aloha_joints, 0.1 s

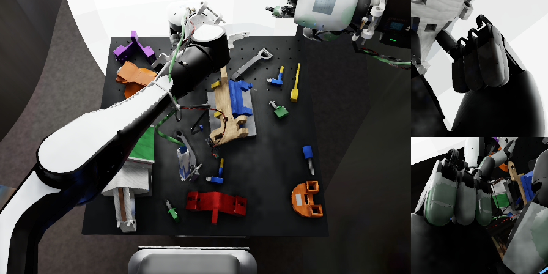R joints -11 -78 117 -83 69 -18, 603 -146 190, 11 41 -90, -23 -87 -43, 54, tips 40 110 70, 43 35 80, 23 76 1, 39 72 -12, 53 71 -25. L joints 13 -115 125 68 49 -22, 636 37 55, 17 -45 -87, 93 36 0, 22, tips 34 -96 75, 36 -52 82, 15 -76 10, 30 -76 -4, 44 -76 -15. Camera 144 0 700, 39 3 -92, 2 -100 -3
[0.225, -2.012, 2.175, 1.181, 0.861, -0.377, 0.24, 0.034, -0.096, 0.075, 0.036, -0.052, 0.082, 0.015, -0.076, 0.010, 0.030, -0.076, -0.004, 0.044, -0.076, -0.015, -0.194, -1.357, 2.050, -1.444, 1.206, -0.320, 0.56, 0.040, 0.110, 0.070, 0.043, 0.035, 0.080, 0.023, 0.076, 0.001, 0.039, 0.072, -0.012, 0.053, 0.071, -0.025]

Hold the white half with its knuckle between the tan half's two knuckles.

[0.137, -1.978, 2.123, 1.157, 0.912, -0.311, 0.05, 0.034, -0.096, 0.075, 0.036, -0.052, 0.082, 0.015, -0.076, 0.010, 0.030, -0.076, -0.004, 0.044, -0.076, -0.015, -0.194, -1.357, 2.050, -1.444, 1.206, -0.320, 0.63, 0.040, 0.109, 0.070, 0.043, 0.036, 0.080, 0.023, 0.076, 0.001, 0.039, 0.072, -0.012, 0.053, 0.071, -0.025]
